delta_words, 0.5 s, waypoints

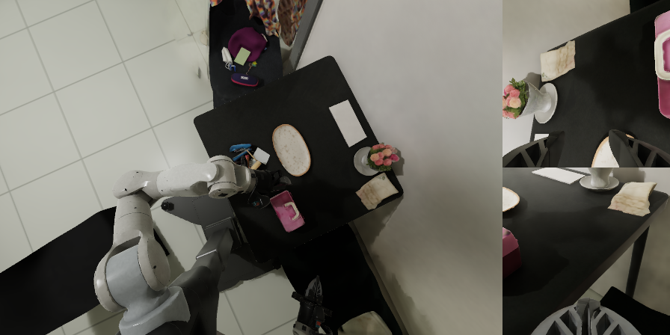R 252 814 -362, 40 49 78, 89 1 -46, 0. L 123 714 -6, 79 61 -11, -60 71 -38, 32. Camera 940, 1 100 7, 100 -1 0

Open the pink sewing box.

R left 58 down 13 away 49 tipaway 3 ccw 10 tipright 1 L right 4 down 22 near 42 tipaway 26 cw 20 tipleft 9
